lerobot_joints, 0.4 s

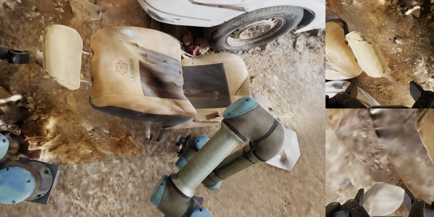R joints 63 -26 145 -207 -88 78, 312 -332 122, -2 5 -100, 97 -25 -3, 69. L joints 73 -127 112 -104 -81 -15, 377 395 799, 49 2 -87, -1 100 2, 88. Camera 145 37 1481, 26 -14 -95, 22 -95 20
{"right_j1.pos": 62.6, "right_j2.pos": -26.3, "right_j3.pos": 145.1, "right_j4.pos": -206.8, "right_j5.pos": -88.3, "right_j6.pos": 77.7, "right_grip.pos": 78, "left_j1.pos": 72.5, "left_j2.pos": -126.6, "left_j3.pos": 111.9, "left_j4.pos": -103.7, "left_j5.pos": -81.1, "left_j6.pos": -14.7, "left_grip.pos": 100}

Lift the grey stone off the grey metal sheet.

{"right_j1.pos": 79.0, "right_j2.pos": -21.1, "right_j3.pos": 145.4, "right_j4.pos": -212.8, "right_j5.pos": -87.5, "right_j6.pos": 98.2, "right_grip.pos": 52, "left_j1.pos": 72.5, "left_j2.pos": -126.6, "left_j3.pos": 111.9, "left_j4.pos": -103.7, "left_j5.pos": -81.1, "left_j6.pos": -14.7, "left_grip.pos": 100}
